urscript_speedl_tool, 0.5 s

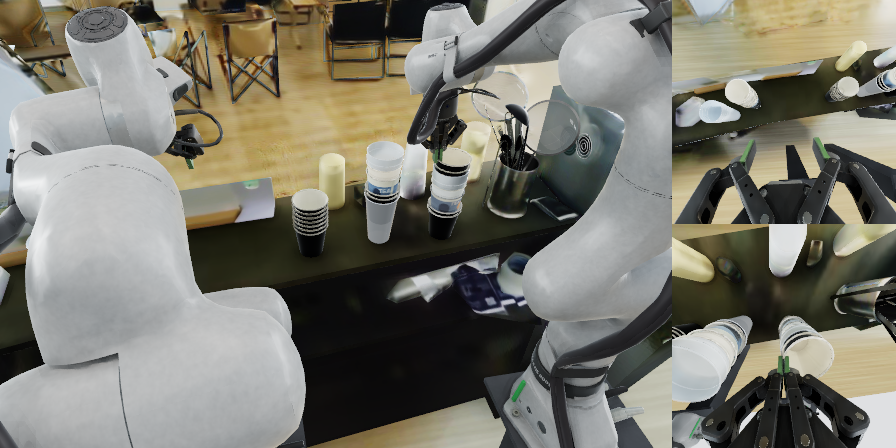R 248 636 1051, 8 100 0, 98 -8 18, 5. L -301 491 768, -8 88 48, 99 0 17, 91. Camera 1209, 1 63 78, 100 -1 0

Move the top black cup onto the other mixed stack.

speedl(in_tool([0.001, 0.001, 0.000, 0.00, 0.00, 0.00]), a=5) # right
rq_move(254) # right
speedl(in_tool([0.000, 0.000, 0.000, 0.00, 0.00, 0.00]), a=5) # left
rq_move(1) # left
